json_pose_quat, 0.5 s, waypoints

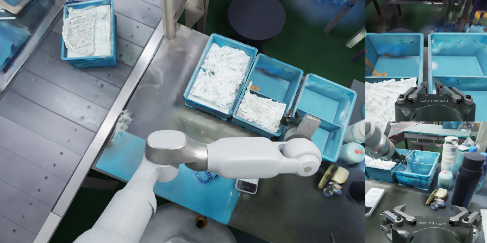R 308 -328 174, 80 25 -55, 29 -96 -2, 102. L 637 -88 72, 71 1 -71, 2 -100 0, 18. Camera 207 144 990, 24 11 -97, 44 -90 0
{"right": {"position": [0.308, -0.328, 0.174], "rotation": [0.079, -0.872, -0.124, -0.467], "gripper": 0.102}, "left": {"position": [0.637, -0.088, 0.072], "rotation": [0.001, -0.924, -0.008, -0.383], "gripper": 0.018}}

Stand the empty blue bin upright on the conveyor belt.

{"left": {"position": [0.637, -0.087, 0.072], "rotation": [0.003, -0.924, -0.005, -0.383], "gripper": 0.000}}
